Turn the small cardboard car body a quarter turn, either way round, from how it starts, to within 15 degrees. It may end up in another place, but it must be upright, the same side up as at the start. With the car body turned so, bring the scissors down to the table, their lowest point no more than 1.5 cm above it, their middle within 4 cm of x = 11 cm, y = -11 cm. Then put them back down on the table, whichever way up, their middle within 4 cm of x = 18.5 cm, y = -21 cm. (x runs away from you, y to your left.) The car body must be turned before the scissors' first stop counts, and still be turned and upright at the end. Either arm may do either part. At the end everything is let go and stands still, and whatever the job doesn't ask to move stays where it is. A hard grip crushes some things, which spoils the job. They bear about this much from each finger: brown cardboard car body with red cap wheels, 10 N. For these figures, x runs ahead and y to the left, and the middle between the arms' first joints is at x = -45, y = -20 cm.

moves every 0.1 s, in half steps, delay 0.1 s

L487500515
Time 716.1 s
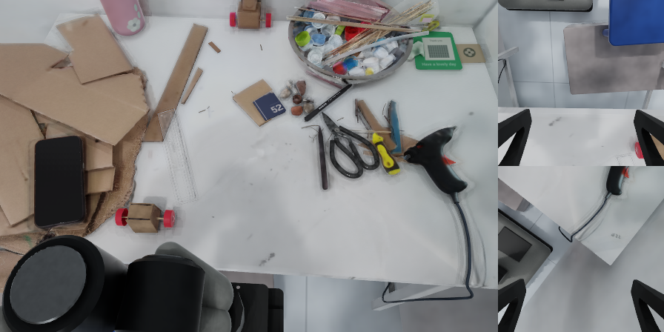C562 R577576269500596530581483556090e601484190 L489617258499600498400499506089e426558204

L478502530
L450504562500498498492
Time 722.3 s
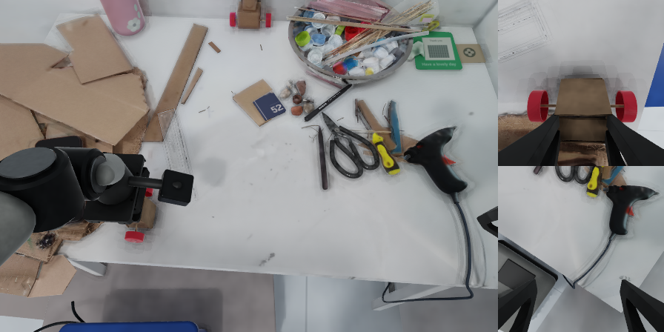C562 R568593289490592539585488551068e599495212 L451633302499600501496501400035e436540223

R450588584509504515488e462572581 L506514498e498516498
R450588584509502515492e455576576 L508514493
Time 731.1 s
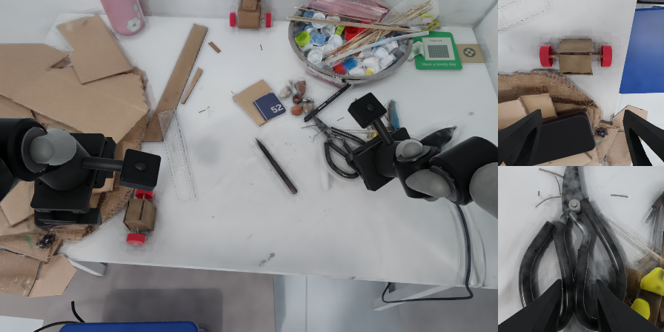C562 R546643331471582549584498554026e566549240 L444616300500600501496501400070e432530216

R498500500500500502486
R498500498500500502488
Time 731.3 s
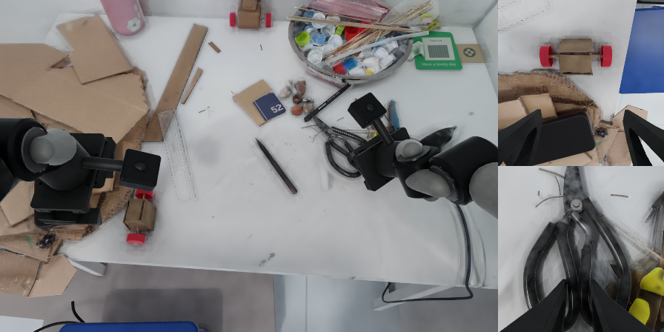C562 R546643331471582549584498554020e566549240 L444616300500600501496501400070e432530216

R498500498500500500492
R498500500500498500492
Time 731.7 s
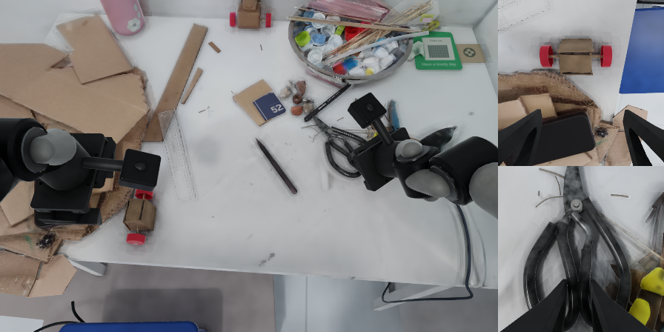C562 R546643331471582549584498554020e566549240 L444616300500600501496501400070e432530216

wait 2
R498494498
R498486498
R494476496
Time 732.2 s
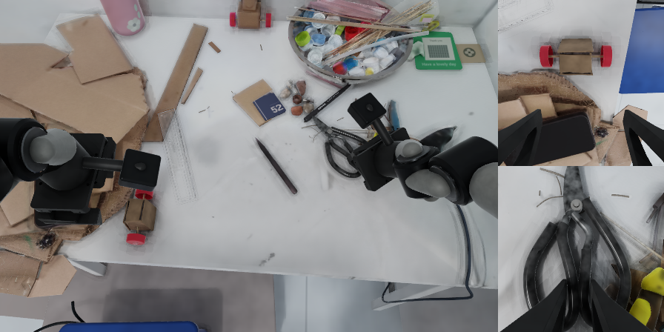C562 R545643331470582549584498555020e567548240 L444616300500600501496501400070e432530216

R502468500
R508464503
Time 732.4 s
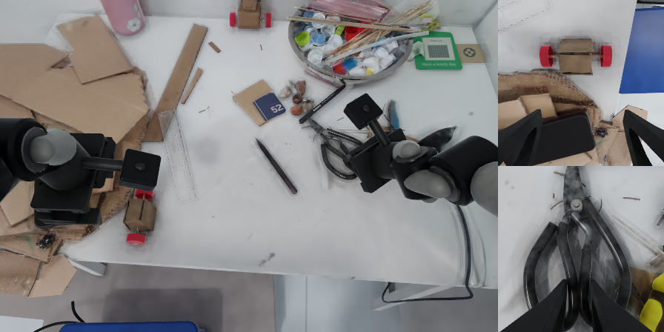C562 R543641330468582548583500555020e569546240 L444616300500600501496501400070e432530216

R510468501
R508478501
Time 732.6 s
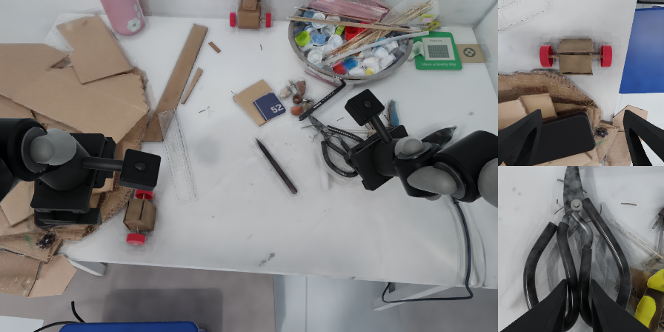C562 R543638329469582548583499555020e571544240 L444616300500600501496501400070e432530216

R508488503
R508494505
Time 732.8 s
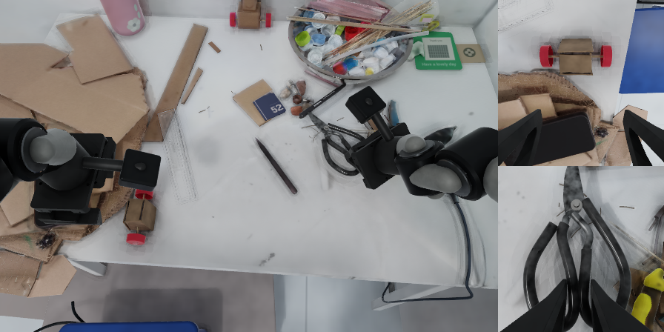C562 R543637329469582548583499555020e572542240 L444616300500600501496501400070e432530216

R508494503
R506496504
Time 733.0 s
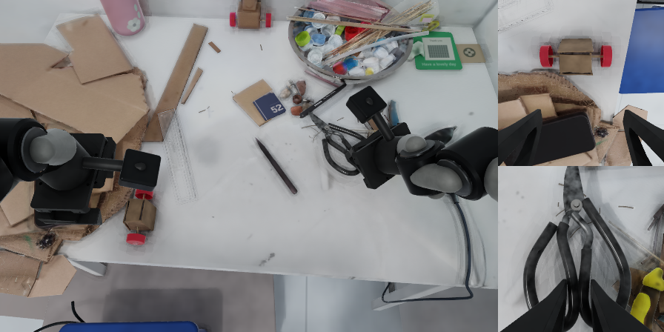C562 R543637329469582549583499555020e572542240 L444616300500600501496501400070e432530216

R506496504
R504498502
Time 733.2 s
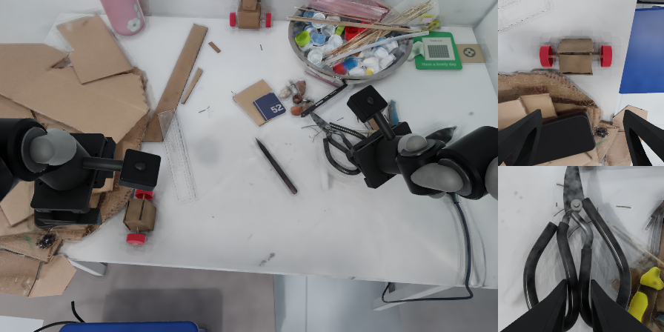C562 R544637329469582549584499555020e572542240 L444616300500600501496501400070e432530216

hold
R502498502
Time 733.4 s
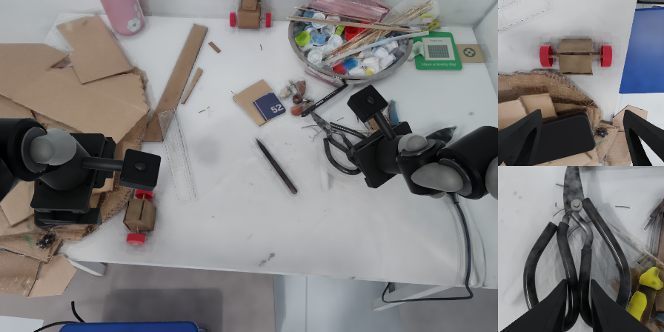C562 R544637330470582549584498555020e572542240 L444616300500600501496501400070e432530216

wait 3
R489500489500496502490
R480498477498490504490
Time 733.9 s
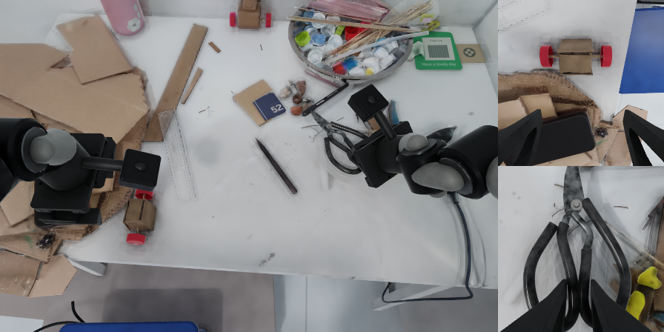C562 R544636329470582549584498555020e572542240 L444616300500600501496501400070e432530216

R459496457494480506490
R444492444495472508490
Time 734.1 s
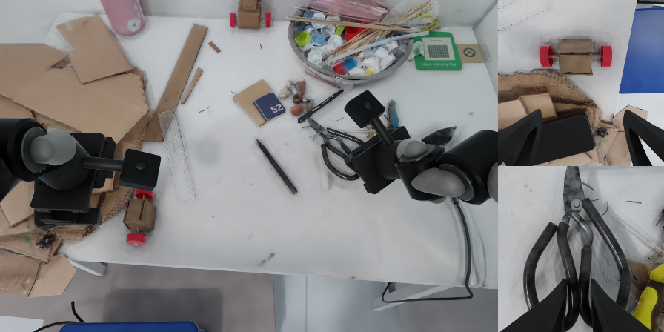C562 R542637326468583546581499558020e574540240 L444616300500600501496501400070e432530216

R440494442495470510490
R448498450495474510490
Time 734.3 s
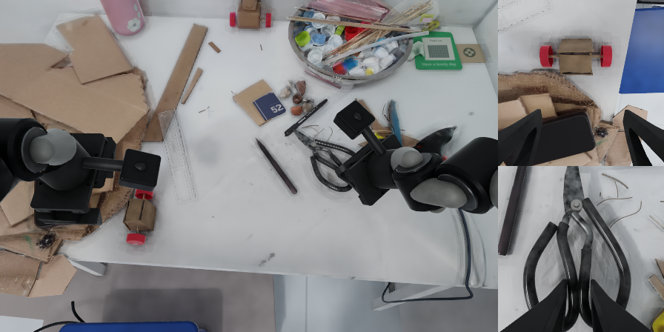C562 R536636320461583541575503566020e576538239 L444616300500600501496501400070e432530216

R474512474496486506490
R487524491500494504490
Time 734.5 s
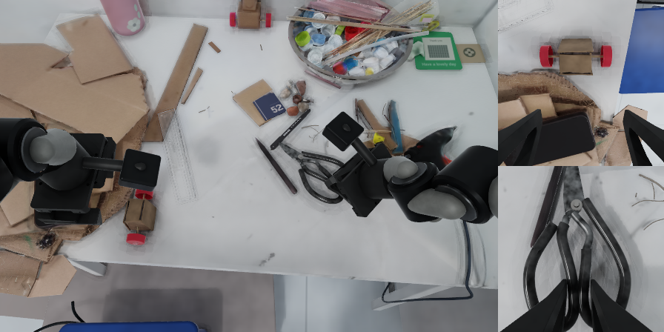C562 R532637315457583536570506571020e577537239 L444616300500600501496501400070e432530216

R492526499
R487524493
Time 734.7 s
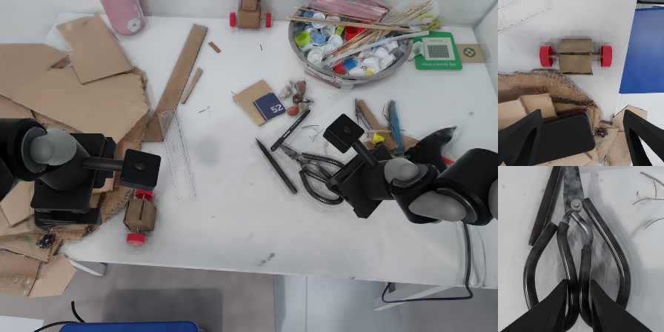C562 R533638316457582537570505571020e577538239 L444616300500600501496501400070e432530216

R484512495
R486504497
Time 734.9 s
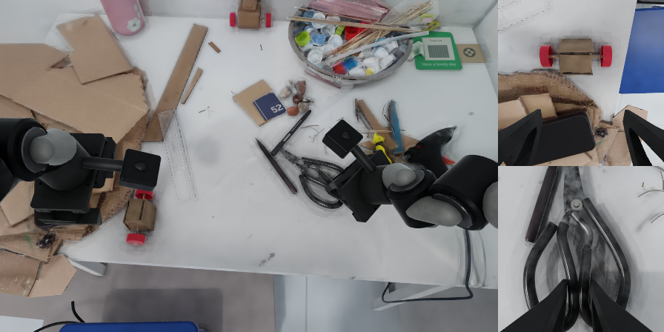C562 R533640315457582536570506571020e576539239 L444616300500600501496501400070e432530216

R488502497
R488502497
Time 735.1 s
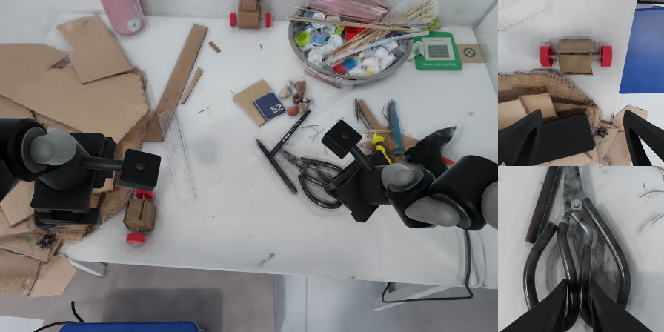C562 R532641315456582536570506571020e576539239 L444616300500600501496501400070e432530216

R490502497
R490502497
R492502497
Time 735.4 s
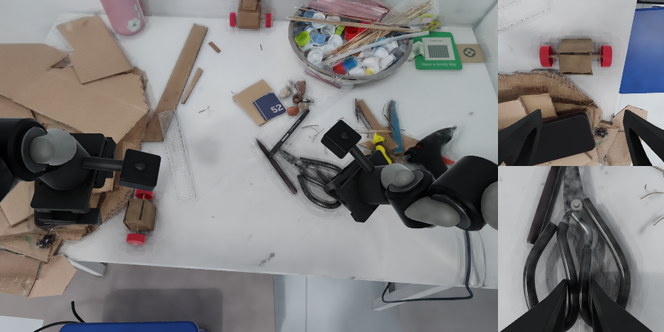C562 R532641315456582536570506572020e576540239 L444616300500600501496501400070e432530216

R494502498
hold
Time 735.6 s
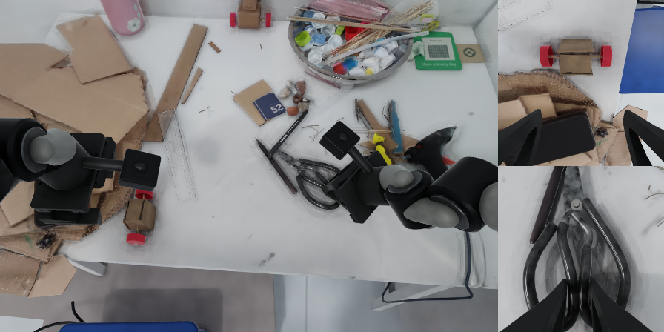C562 R531641315455582536569506572020e576540239 L444616300500600501496501400070e432530216

hold
hold
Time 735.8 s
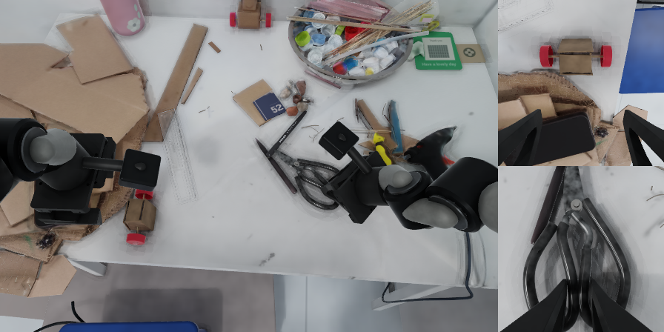C562 R531641315455582536569507572020e576540239 L444616300500600501496501400070e432530216

hold
R502494502502510498490
R504488504506520494490
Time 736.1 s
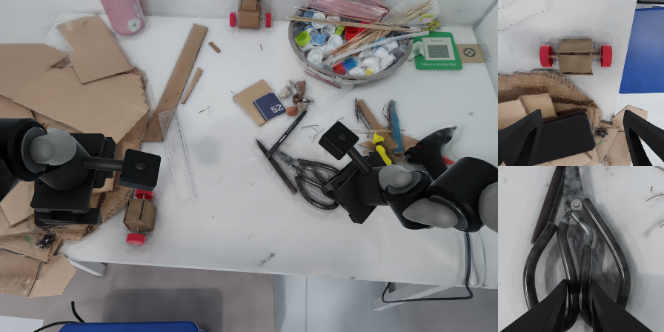C562 R531641315455582536570506572020e576540239 L444616300500600501496501400070e432530216

R506490502505524492490
R508486505506524494490
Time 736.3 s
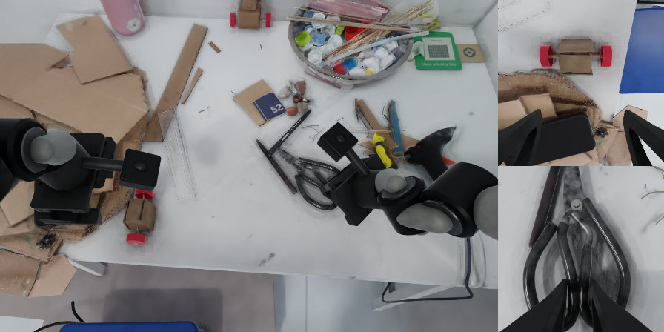C562 R531641315459582541574504567020e576539239 L444616300500600501496501400070e432530216

R521488512506522494490
R523492516504518494490
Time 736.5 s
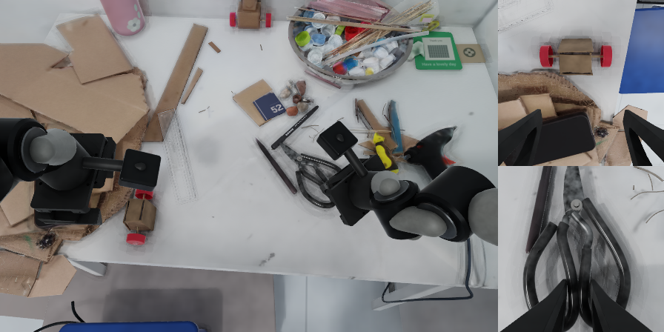C562 R531640315464581545579501561020e576539239 L444616300500600501496501400070e432530216

R530496526502512496490
R534500532500510498490
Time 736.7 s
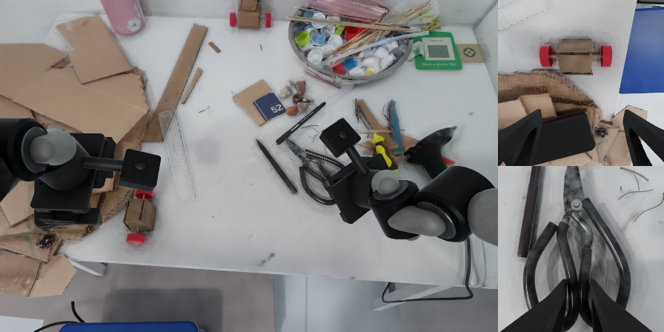C562 R533639317467581548582499557020e576539239 L444616300500600501496501400070e432530216

R537504533498508498490
R526506526
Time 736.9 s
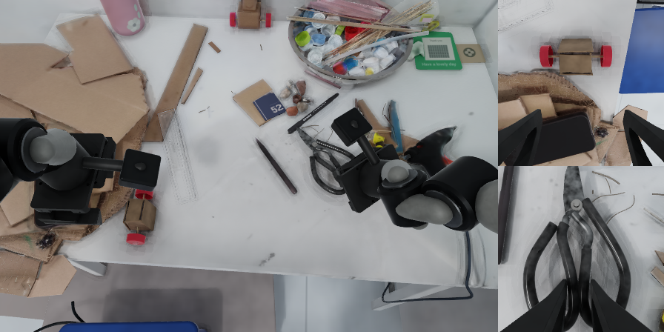C562 R538638322470581550584498554020e576540239 L444616300500600501496501400070e432530216

R518504521498502500490
R517504519
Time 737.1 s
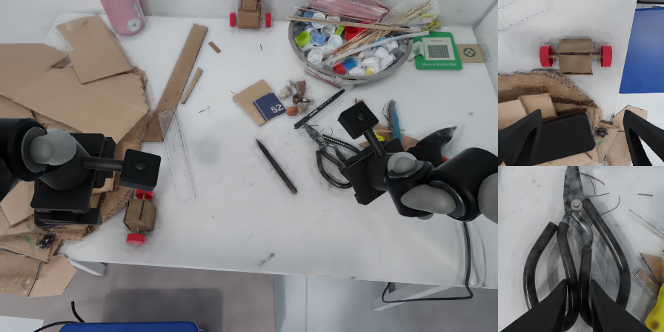C562 R540639325470581550584498554020e575541240 L444616300500600501496501400070e432530216

R513504511498504500490
R506504506
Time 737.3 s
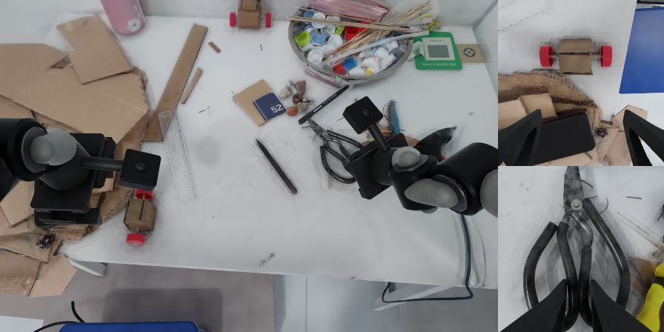C562 R542639327471581551585497553020e574542240 L444616300500600501496501400070e432530216

hold
hold
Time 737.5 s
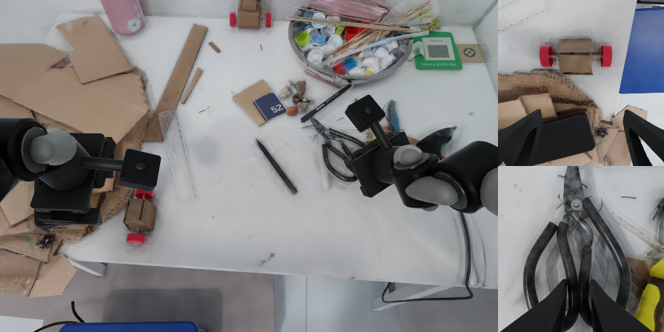C562 R543639327471581551585498552020e573543240 L444616300500600501496501400070e432530216

hold
hold
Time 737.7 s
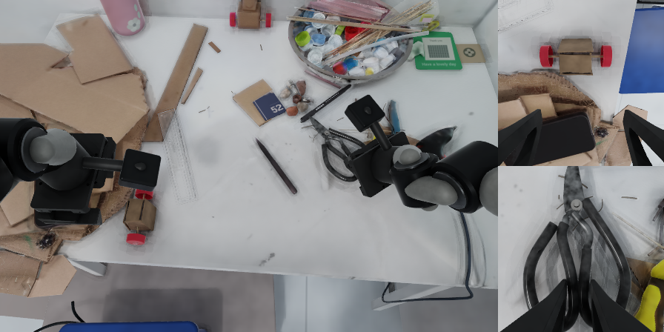C562 R543639327471581551585498552020e573543240 L444616300500600501496501400070e432530216

hold
hold
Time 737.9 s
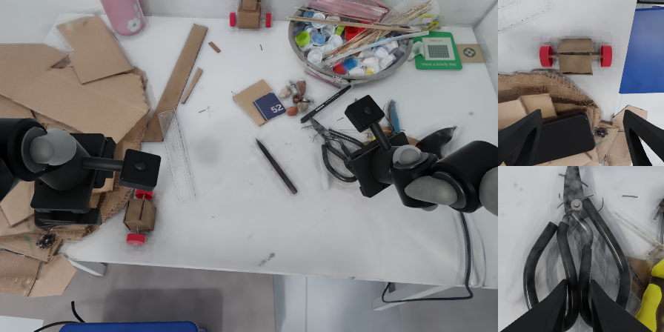C562 R543639327471581550585498552020e573543240 L444616300500600501496501400070e432530216

hold
R504502506
R509504513
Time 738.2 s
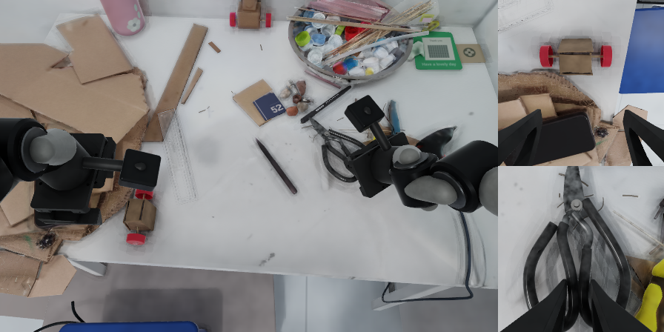C562 R543639327471581550585498552020e573543240 L444616300500600501496501400070e432530216

R509504509
R504506506
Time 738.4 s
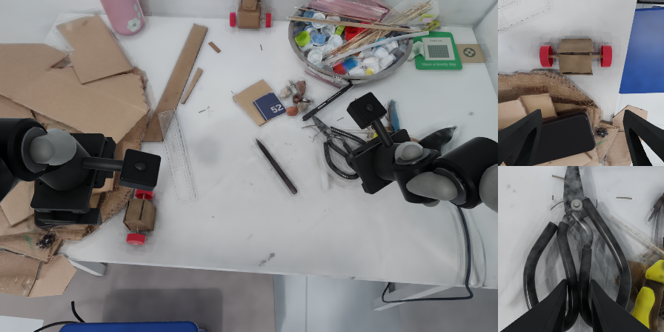C562 R544639329471581551585498552020e572544240 L444616300500600501496501400070e432530216

R502508506
R504508506
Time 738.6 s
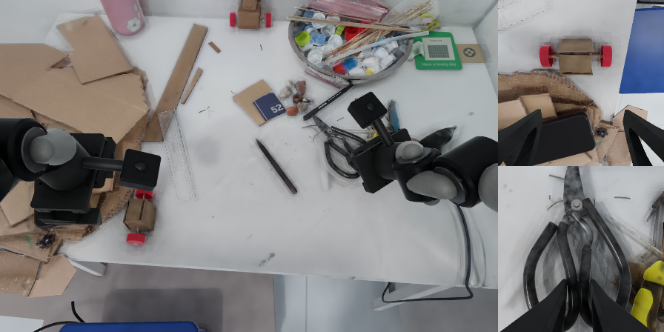C562 R545640329471581550585498552020e571544240 L444616300500600501496501400070e432530216

R502510502
R500512500
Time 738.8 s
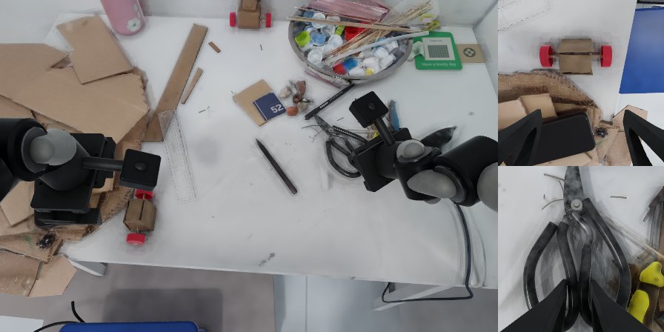C562 R545641330472581550585498552020e570546240 L444616300500600501496501400070e432530216

R498512498
R498510498
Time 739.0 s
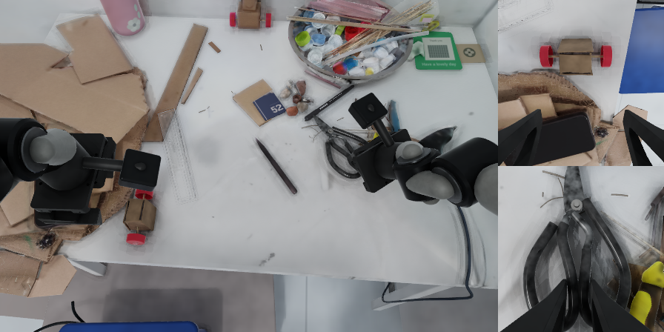C562 R545642330472582550585498552020e570546240 L444616300500600501496501400070e432530216

R498504500
hold
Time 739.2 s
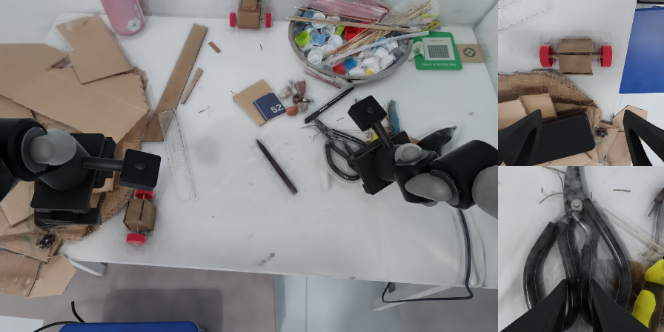C562 R545643330472582550585498552020e569547240 L444616300500600501496501400070e432530216

hold
hold
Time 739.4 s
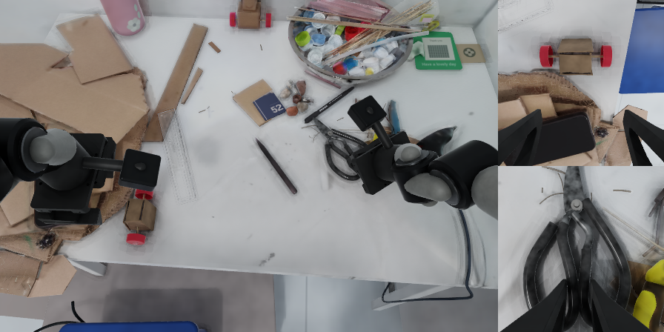C562 R545643330472582550585498552020e569547240 L444616300500600501496501400070e432530216

R500500500500500500514
R500500502500500500513
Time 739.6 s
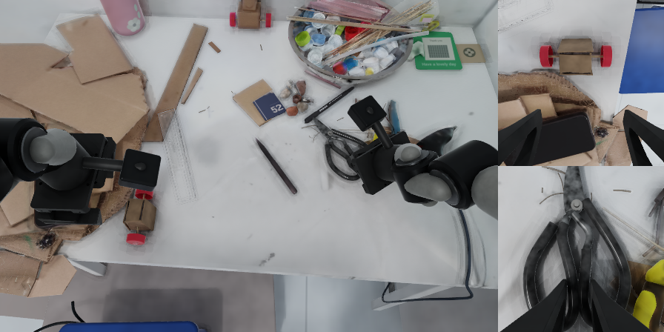C562 R545643330472582550585498552021e569547240 L444616300500600501496501400070e432530216

R500500502500500500510
hold
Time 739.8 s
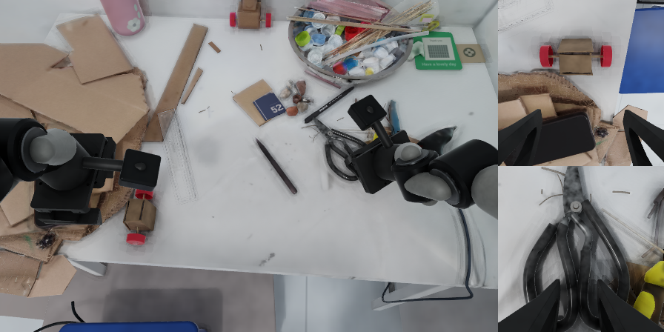C562 R545643330472582550585498552031e569547240 L444616300500600501496501400070e432530216

R500502496
R500502498
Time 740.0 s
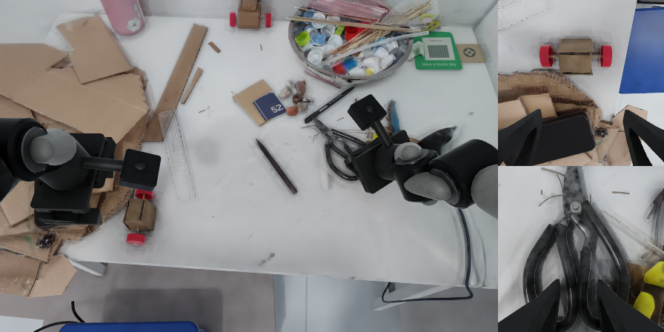C562 R545643330472582550585498552031e569547240 L444616300500600501496501400070e432530216

R502488498 L516502505500506502500
R504474496 L531502510500514504500
R512458495 L570506521505532508492
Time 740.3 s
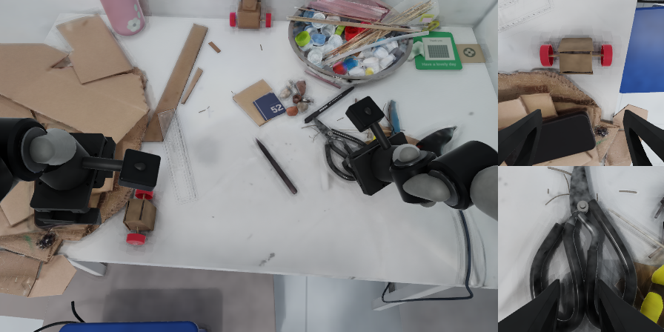C562 R543642329470582549585500553031e570546240 L444616300499600502495502400070e432530216

R530448498 L612514528505546508492
R553438486498506494514 L639518532505556508487
